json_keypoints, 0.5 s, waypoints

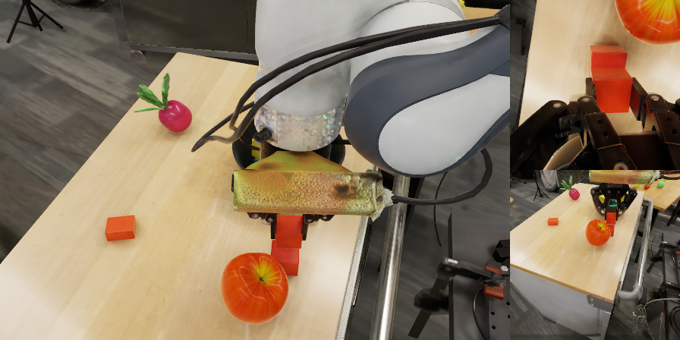R 459 50 69, 0 -2 -100, 97 24 0, 33. Camera 389 438 549, 20 -69 -69, -96 -28 0
{"arm": {"points": [458.5, 52.8, 188.9, 433.0, 43.7, 69.1, 484.6, 56.4, 68.9]}}

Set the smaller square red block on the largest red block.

{"arm": {"points": [460.8, 55.5, 175.0, 451.3, 53.9, 55.0, 471.0, 58.5, 55.1]}}
